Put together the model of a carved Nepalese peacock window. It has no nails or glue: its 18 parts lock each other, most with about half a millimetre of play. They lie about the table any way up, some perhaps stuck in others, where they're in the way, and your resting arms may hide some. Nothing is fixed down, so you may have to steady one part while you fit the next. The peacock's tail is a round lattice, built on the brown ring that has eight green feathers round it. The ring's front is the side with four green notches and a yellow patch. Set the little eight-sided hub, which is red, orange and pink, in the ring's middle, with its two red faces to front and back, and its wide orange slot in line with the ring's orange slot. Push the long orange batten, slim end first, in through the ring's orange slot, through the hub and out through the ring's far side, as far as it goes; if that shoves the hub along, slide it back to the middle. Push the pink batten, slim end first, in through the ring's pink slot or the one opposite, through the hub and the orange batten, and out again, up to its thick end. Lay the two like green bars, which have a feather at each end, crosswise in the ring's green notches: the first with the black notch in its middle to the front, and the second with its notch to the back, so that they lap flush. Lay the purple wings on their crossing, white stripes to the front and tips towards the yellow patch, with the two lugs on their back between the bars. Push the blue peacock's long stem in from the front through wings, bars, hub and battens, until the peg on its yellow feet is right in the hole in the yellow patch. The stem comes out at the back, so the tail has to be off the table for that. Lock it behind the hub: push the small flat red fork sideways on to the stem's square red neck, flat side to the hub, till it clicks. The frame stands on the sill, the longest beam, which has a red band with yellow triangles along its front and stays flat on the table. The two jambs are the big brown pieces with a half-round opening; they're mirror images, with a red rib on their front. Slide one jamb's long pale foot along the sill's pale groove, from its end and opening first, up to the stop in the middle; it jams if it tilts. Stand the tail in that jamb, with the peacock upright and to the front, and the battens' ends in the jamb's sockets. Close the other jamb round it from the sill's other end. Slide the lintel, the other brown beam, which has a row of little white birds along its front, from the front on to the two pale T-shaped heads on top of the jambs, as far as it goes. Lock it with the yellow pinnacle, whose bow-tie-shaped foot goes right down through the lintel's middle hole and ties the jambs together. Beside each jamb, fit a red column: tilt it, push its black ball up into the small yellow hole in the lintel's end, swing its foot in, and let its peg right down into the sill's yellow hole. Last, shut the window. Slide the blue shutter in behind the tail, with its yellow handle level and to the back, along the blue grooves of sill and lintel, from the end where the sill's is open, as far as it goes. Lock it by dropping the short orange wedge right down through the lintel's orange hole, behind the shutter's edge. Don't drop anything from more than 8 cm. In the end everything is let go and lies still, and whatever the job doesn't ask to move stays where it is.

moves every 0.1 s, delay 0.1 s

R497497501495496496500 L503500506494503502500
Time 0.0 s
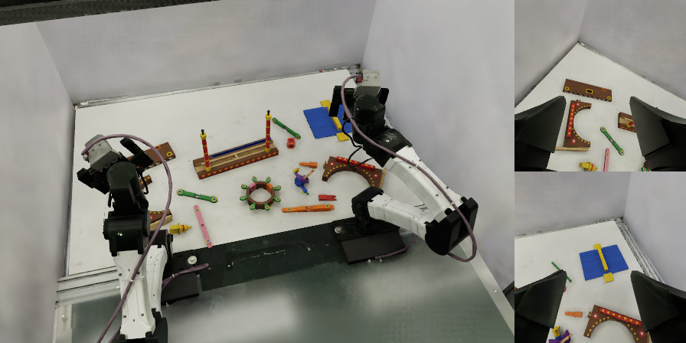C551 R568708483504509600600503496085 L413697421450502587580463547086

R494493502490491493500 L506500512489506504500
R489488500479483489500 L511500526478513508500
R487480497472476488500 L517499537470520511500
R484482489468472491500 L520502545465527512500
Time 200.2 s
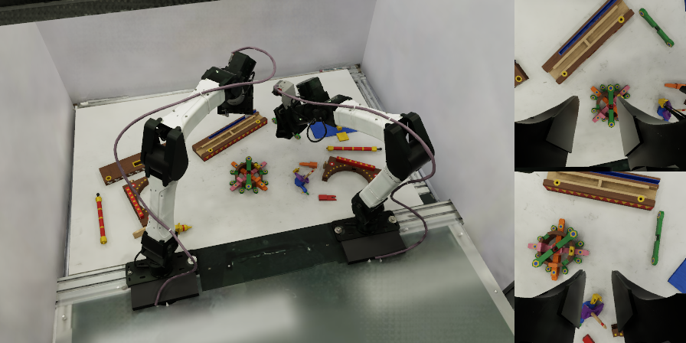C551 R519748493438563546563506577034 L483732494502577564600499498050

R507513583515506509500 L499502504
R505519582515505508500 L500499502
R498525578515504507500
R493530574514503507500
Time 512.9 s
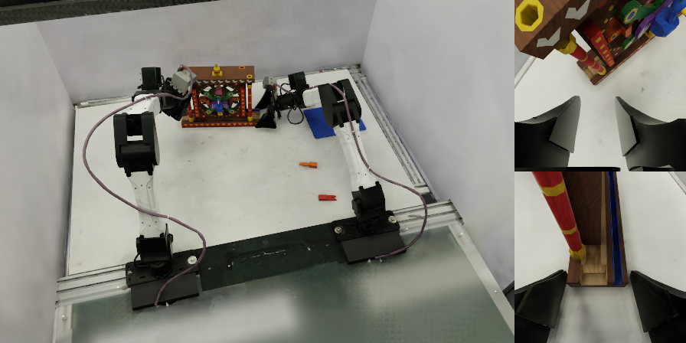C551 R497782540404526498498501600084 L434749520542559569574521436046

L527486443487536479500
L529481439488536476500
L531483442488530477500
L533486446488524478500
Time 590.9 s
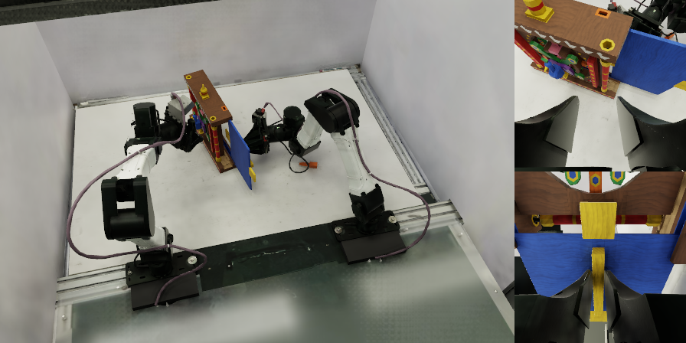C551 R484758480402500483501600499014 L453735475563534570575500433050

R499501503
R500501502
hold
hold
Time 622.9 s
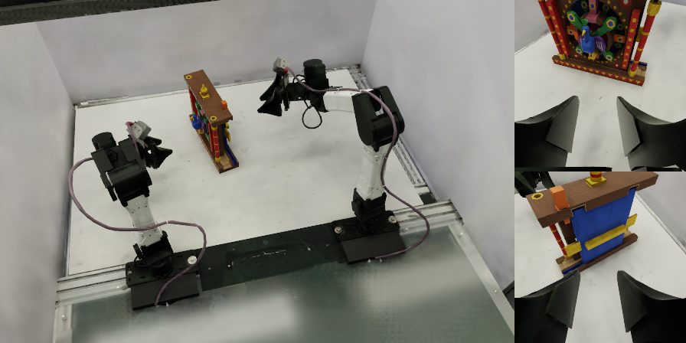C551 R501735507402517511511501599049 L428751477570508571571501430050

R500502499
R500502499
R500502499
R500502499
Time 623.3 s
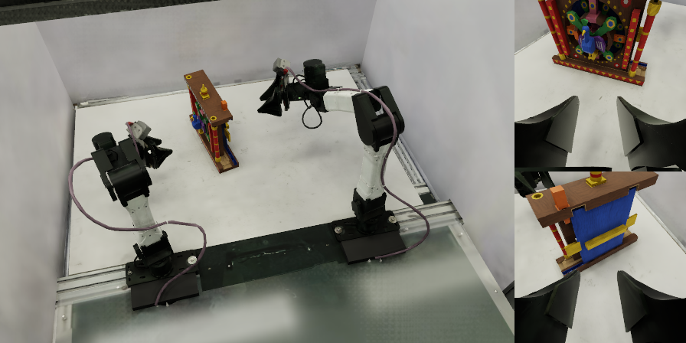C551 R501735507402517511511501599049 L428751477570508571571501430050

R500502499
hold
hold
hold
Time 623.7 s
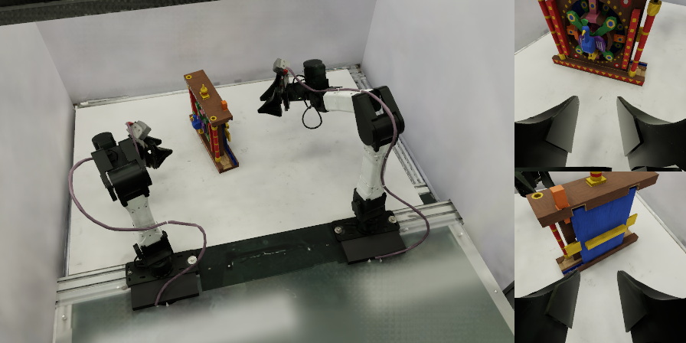C551 R501735507402517511511501599049 L428751477570508571571501430050

done
